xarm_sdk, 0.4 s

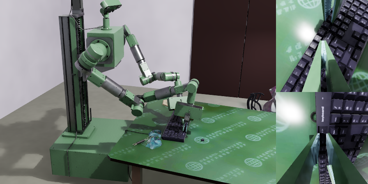R 593 -227 34, -13 1 -99, -99 9 13, 14. L 578 -145 40, 19 -47 -86, -92 -38 0, 0. Base. Head -25 50. Camera 605 -1953 884, -16 93 -34, 99 17 0
right.set_servo_cartesian([593.0, -227.2, 34.4, 172.8, 0.1, -95.2])
right.set_gripper_position(135)
left.set_servo_cartesian([578.3, -145.1, 40.2, 179.8, -30.8, -67.5])
left.set_gripper_position(0)
base.move(0.0, 0.0, 0.0)
head.move(-25.0, 50.0)

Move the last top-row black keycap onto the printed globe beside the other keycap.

right.set_servo_cartesian([602.3, -229.7, 54.4, 172.6, 0.0, -95.2])
right.set_gripper_position(78)
left.set_servo_cartesian([577.7, -143.4, 38.3, 179.5, -29.9, -67.1])
base.move(-0.1, 0.0, 0.0)
head.move(-24.9, 50.0)
